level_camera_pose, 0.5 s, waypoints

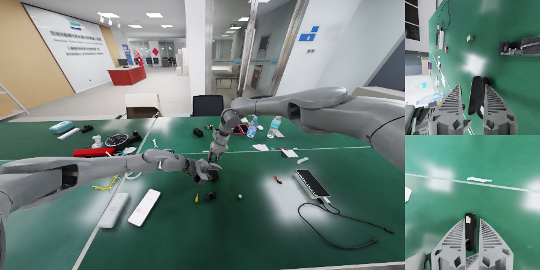R 65 586 523, -20 98 6, 96 18 23, 39. L 80 605 440, 69 66 29, -60 75 -28, 69. Base. Camera 647, 0 58 81, 100 1 0
R516646381480598506596518523039 L520651360569566529440575472069 B500500500

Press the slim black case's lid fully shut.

R515650380482598506596517522040 L520652360570566528440575472070 B500500501
